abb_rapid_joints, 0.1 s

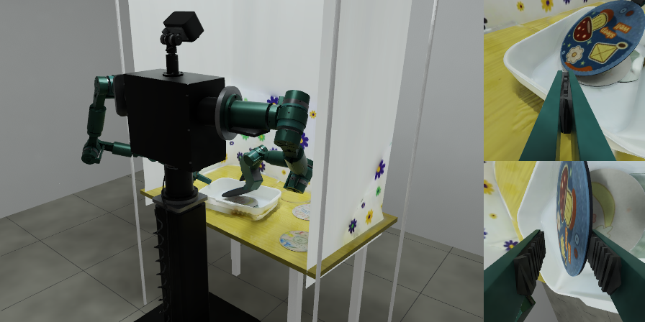R joints 143 -96 10 59 36 -42 -65, 433 96 128, 30 59 -75, -34 -67 -66, 39. L joints 95 65 -63 -91 -37 15 19, 397 297 97, 61 -62 -49, -72 -70 -1, 0. Camera -992 -1085 917, 72 60 -34, 64 -77 0
T_ROB_R: MoveAbsJ [142.9,-95.5,10.0,59.3,35.5,-42.4,-65.2], vmax, fine, tool0;
T_ROB_R: g_MoveTo 39.0;
T_ROB_L: MoveAbsJ [95.4,64.9,-63.2,-91.5,-37.5,14.8,18.6], vmax, fine, tool0;
T_ROB_L: g_MoveTo 0.0;

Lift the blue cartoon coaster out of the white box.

T_ROB_R: MoveAbsJ [144.0,-96.4,10.0,58.2,36.8,-42.5,-65.7], vmax, fine, tool0;
T_ROB_R: g_MoveTo 15.0;
T_ROB_L: MoveAbsJ [95.2,64.9,-63.4,-91.8,-37.1,16.4,18.1], vmax, fine, tool0;
